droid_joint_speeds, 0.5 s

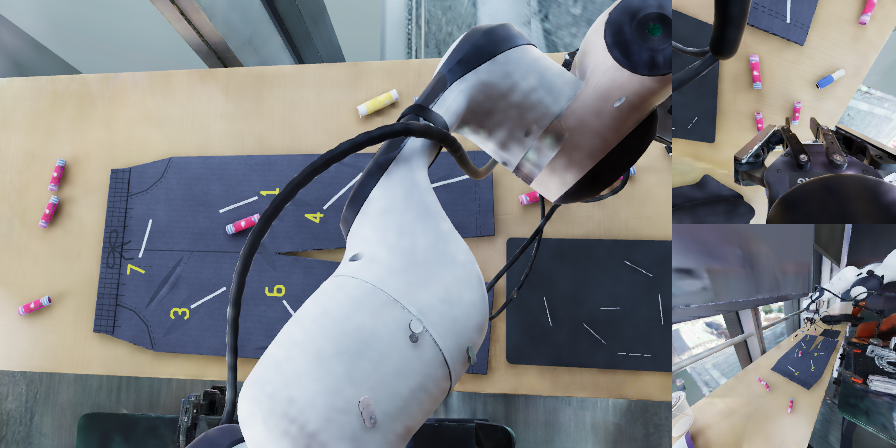R joints -10 70 -30 -56 35 129 33, 736 -360 46, 15 -7 -99, 94 32 12, 36. Camera 454 -191 850, 17 18 -97, 5 -98 -17

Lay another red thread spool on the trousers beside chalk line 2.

[0.01, 0.00, -0.01, 0.00, 0.01, 0.00, 0.00, 0.57]
